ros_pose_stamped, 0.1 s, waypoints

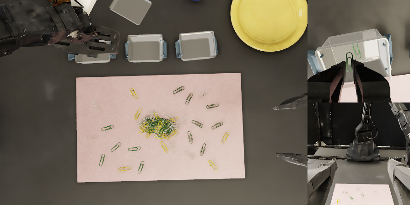R -3 -181 323, -2 100 8, 100 1 2, 62. L 176 154 41, -1 1 -100, -15 -99 -1, 7. Camera 3 -3 862, 7 2 -100, 0 -100 -2
right_pose: {position: {x: -0.0026, y: -0.1815, z: 0.3233}, orientation: {x: -0.471, y: -0.487, z: -0.521, w: 0.520}}
right_gripper: {position: 0.0625}
left_pose: {position: {x: 0.1761, y: 0.1535, z: 0.0413}, orientation: {x: -0.997, y: 0.076, z: 0.006, w: 0.005}}
left_gripper: {position: 0.0066}

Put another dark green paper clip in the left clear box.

right_pose: {position: {x: -0.0024, y: -0.1814, z: 0.3242}, orientation: {x: -0.471, y: -0.486, z: -0.521, w: 0.520}}
left_pose: {position: {x: 0.1761, y: 0.1515, z: 0.0433}, orientation: {x: -0.997, y: 0.076, z: 0.004, w: 0.004}}
left_gripper: {position: 0.0217}
